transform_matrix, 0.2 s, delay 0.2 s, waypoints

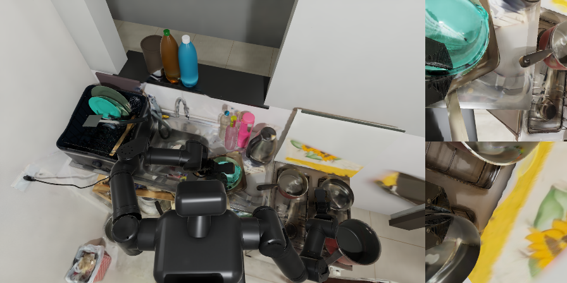R 307 -700 -16, 71 -38 -59, -11 -89 43, 9. L 308 -124 123, -5 -47 -88, -99 13 -1, 7. Camera -113 -28 1323, 49 -2 -87, -1 -100 2
right matrix: 0.697 -0.114 0.708 0.307 0.240 -0.893 -0.380 -0.700 0.676 0.435 -0.595 -0.016; gripper: 0.009
left matrix: -0.120 -0.992 -0.047 0.308 -0.874 0.128 -0.470 -0.124 0.472 -0.015 -0.882 0.123; gripper: 0.007

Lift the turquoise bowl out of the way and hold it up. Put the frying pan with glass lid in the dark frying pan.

right matrix: 0.719 -0.249 0.649 0.312 0.129 -0.870 -0.476 -0.668 0.683 0.426 -0.593 0.079; gripper: 0.000
left matrix: -0.014 -0.999 0.046 0.340 -0.879 -0.010 -0.477 -0.036 0.477 -0.047 -0.878 0.169; gripper: 0.000
